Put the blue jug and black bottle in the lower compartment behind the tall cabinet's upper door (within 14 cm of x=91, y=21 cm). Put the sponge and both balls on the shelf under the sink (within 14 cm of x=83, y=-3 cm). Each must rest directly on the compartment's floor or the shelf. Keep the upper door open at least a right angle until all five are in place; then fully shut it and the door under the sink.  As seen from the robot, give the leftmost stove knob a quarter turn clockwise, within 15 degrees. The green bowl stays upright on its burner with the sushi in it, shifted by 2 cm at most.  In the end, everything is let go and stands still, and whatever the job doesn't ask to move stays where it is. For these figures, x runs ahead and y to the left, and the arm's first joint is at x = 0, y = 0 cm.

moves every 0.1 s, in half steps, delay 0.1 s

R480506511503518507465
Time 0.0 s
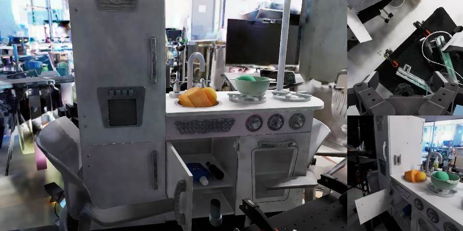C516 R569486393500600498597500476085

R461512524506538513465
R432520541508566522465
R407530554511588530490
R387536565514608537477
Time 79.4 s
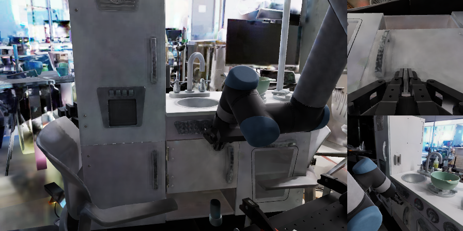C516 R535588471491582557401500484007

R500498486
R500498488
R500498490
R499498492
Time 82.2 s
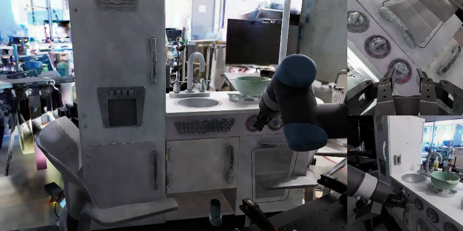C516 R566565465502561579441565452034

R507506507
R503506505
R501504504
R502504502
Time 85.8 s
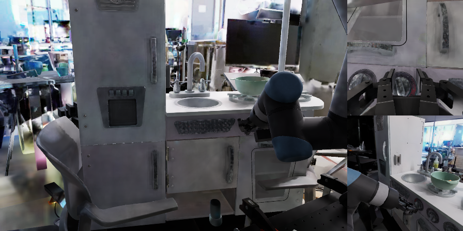C516 R563575473502561579401510494034

hold
hold
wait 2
R510478475502500498526
R519458449502500498526
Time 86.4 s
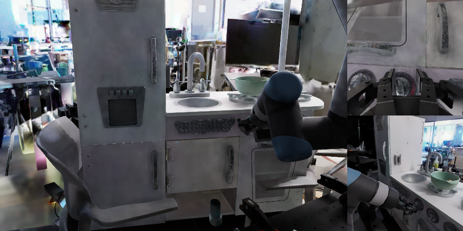C516 R563575473502561579401510494034

R518440422500500498526
R513428403500500500526
R509436414500500500515
R506450432
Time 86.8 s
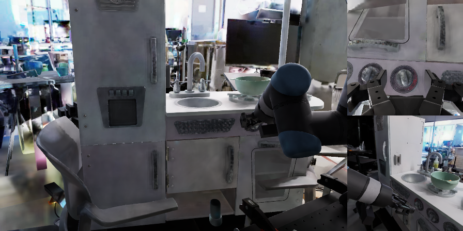C516 R564568466502560580401511494060

R504468454
R503484472
R501494484
R500500490
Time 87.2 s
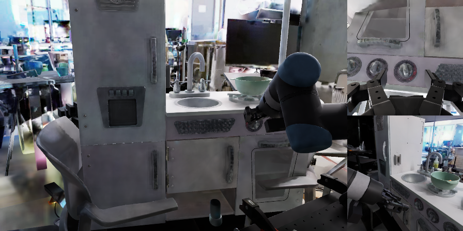C516 R565563460502560580401511494060

R501502494
R501502496
R501502496
hold
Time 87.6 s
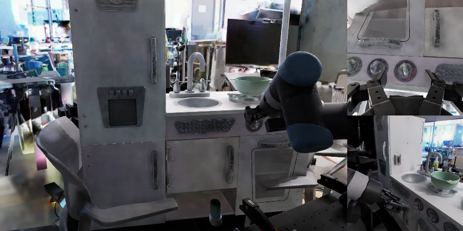C516 R565563459502560580401511494060

hold
hold
hold
hold
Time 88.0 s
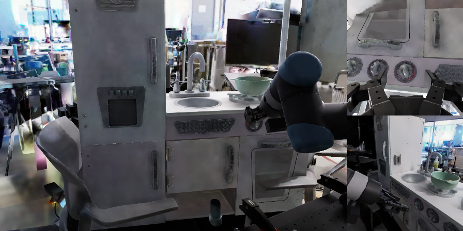C516 R565563459502561580401511494060

hold
hold
hold
hold
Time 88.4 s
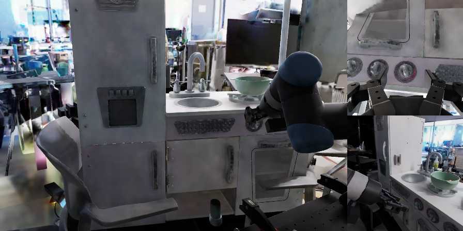C516 R565563459502561579401511494060

hold
hold
hold
hold
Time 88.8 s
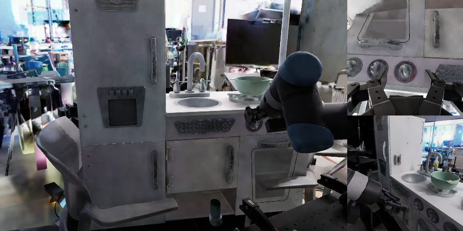C516 R565563459502561579401511494060

done
